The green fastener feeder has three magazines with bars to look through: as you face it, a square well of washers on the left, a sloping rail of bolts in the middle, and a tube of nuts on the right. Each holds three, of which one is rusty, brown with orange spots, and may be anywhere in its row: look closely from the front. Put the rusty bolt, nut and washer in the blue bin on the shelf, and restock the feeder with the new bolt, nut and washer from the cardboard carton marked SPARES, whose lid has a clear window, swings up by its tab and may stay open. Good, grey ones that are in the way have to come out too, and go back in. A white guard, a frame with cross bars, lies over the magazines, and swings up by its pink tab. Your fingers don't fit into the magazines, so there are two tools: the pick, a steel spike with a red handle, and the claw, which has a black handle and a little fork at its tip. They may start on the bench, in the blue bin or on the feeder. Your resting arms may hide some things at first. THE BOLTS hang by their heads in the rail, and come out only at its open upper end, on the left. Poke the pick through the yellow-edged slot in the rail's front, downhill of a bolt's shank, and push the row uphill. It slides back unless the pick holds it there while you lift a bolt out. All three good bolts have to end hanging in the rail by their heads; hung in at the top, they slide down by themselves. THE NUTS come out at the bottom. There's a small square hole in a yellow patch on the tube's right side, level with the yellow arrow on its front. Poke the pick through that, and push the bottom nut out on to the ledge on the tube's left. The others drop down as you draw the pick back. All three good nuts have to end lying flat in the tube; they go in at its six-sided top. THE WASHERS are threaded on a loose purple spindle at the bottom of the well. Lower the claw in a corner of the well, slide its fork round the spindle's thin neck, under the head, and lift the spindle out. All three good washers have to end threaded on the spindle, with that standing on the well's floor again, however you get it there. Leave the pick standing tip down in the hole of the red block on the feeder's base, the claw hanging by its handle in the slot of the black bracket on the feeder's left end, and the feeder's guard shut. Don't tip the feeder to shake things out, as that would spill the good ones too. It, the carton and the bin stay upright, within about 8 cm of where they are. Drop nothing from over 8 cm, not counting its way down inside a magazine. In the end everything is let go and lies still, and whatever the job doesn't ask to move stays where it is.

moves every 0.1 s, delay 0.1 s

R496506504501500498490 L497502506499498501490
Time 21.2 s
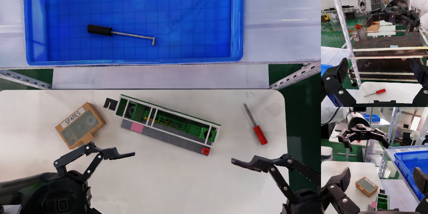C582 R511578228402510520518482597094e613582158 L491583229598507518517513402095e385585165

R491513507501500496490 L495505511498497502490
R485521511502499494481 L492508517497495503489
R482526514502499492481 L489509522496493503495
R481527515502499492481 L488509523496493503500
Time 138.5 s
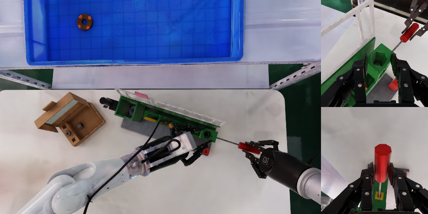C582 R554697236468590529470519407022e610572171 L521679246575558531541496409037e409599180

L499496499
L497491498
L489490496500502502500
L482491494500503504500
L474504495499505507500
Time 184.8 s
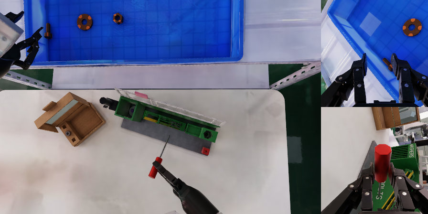C582 R477689220428542555489415552021e590611150 L412615310508561579562559448039e388557183

R510497503496502504490 L485494476496497494500
R510496503496502504490 L488499476497498494500
R512495502494503506490 L488504470495497493500
R515494504494503506490 L482508464494496493500
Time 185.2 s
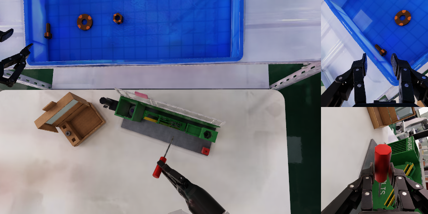C582 R480687221426541554498419558021e592608152 L408614301511565575569550447039e383555177

R510497503496502503490 L488504476496497495500
R510497504496502503490 L490510479496497495500
R511495503493503505490 L491518475495497494500
R515494505493503505490 L487524470493496494500
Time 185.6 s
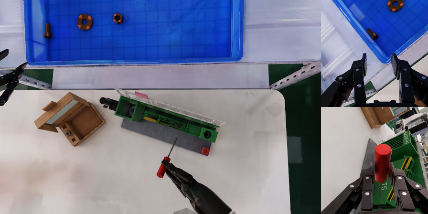C582 R484685221425540553506424565021e595605155 L404617291514569572574541447039e379554171

R511495503496502504490 L489518478495497496500
R510495503496502504490 L492519482496497496500
R512495503493503505490 L493525480495497495500
R515493506493503505490 L492532475494496495500
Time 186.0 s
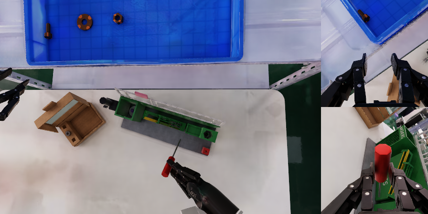C582 R488683222424539553514431571021e597602157 L401625282516572567579532447039e377555166

R511495504496502503490 L493524482496497497500
R511495505496502503490 L495525483496497497500
R512494505493503505490 L498529483495496496500
R515491507493503505490 L497535478494496495500
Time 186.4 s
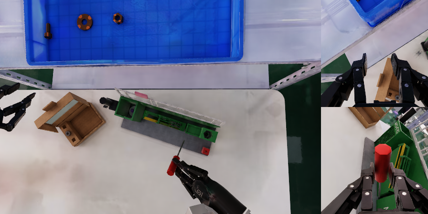C582 R492680224423538552523440577021e600598159 L399637274517576563583523450039e375557161

R512494505495502503490 L498526483496497497500
R511494505495502504490 L495527483496496497500
R511493505493503505490 L498530482496496497500e499509492
R515493507493503504490 L497535478494496496500
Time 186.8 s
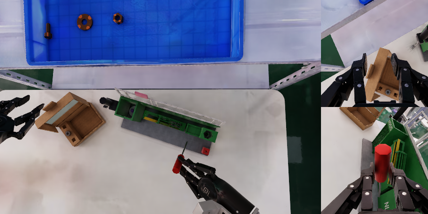C582 R496677225422537551528448581021e602595161 L399645269518578560586517452039e374559159

R511494505495502503490 L498528482495497497500
R511494504495502503490 L498527483496496497500
R512493505493503505490 L499529482496495497500
R515491507493503505490 L499535476495495497500
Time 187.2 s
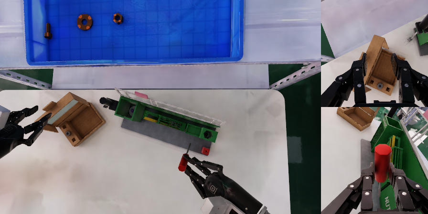C582 R501674227422537550536460585021e605590163 L398658262518581556590509457039e374562156

R511494505495502503490 L499526482497497498500
R512494505495502503490 L499526482497497498500
R512493505493503504490 L499530482496496498500
R515492508493504504490 L499535477495495498500
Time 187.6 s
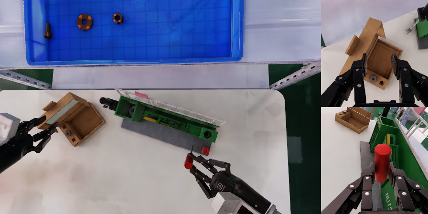C582 R504672228421537549540470586021e606587165 L397667256518582554592505461039e373563154

R511494505495502503490 L500526484497497498500
R511495504495502503490 L498527486497496499500
R514495505493503503490 L493531486497494499500
R516494506492503504490 L495537483497495499500
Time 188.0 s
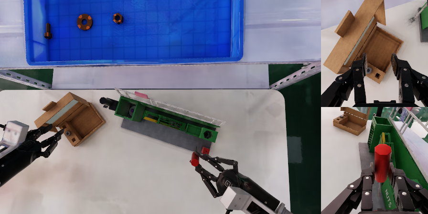C582 R508669230421537549545481587021e608583166 L396678251516584552594502467039e374565153

R512495505495502503490 L496527487498496499500
R511497504496502501490 L494525490499496500500
R511499503495502501490 L491523494499495501500
R512499503495502501490 L491524492499495501500
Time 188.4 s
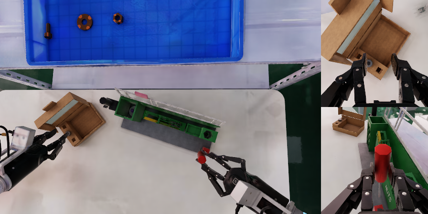C582 R513667231421538548549491587021e609580167 L393688247513585551596501473039e374568152

R510499502496502501490 L494519495500497500500
R508499503497502501490 L495516495499497500500
R506499502 L496512495
R506500502499501500490 L497509498
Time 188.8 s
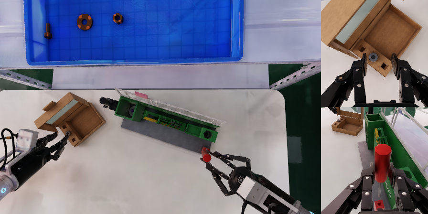C582 R516667232421539548551496586021e610578168 L390695245510585551598501478039e375571153

R506500501498501500490 L496508498500498500500
R506501501 L497507499
R506501501499501500490 L498508498500499501500
R506501501498501501490 L497508498
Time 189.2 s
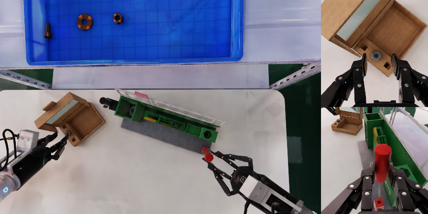C582 R517667232421539548551498586021e610577168 L389697245509585552598502480039e376573153

R506501501 L497507498500499500500
R504500502 L499504498
L500502499
hold
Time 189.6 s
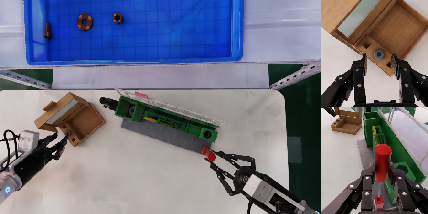C582 R519668232421540548552500585021e610577168 L387699245508585552598502482039e376574153

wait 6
R500502499 L500506502500500500495
R500504499 L501511503500500500495
R500509498 L502517504
R500511498 L502521505
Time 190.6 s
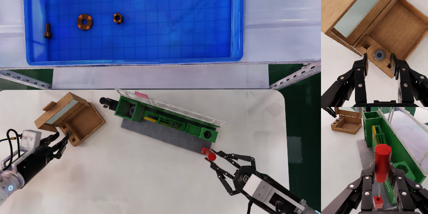C582 R519669232421540548552500586021e610578168 L388702246508585552598502481035e377576154

R500510499 L502517503
R499509500 L503512500
R499506500 L501506500
R499505500 L500502500
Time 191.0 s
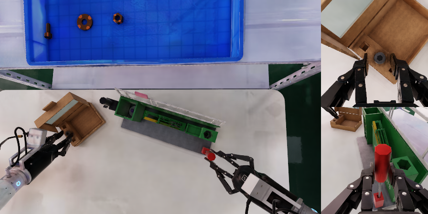C582 R519673231421540547552500586021e608581168 L388708247508585552598502481035e380581156

R500502501 L500500500500500500465
L500500500500500500465
L500500500500500500477
L500500500500500500481
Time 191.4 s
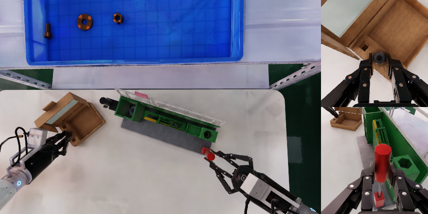C582 R519673232421540547552500586021e607582168 L388708247508585552598502481019e380582156

L500500500500500500481
L500500500500500500481
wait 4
L500496500
L500492500
L499483501
L499476501
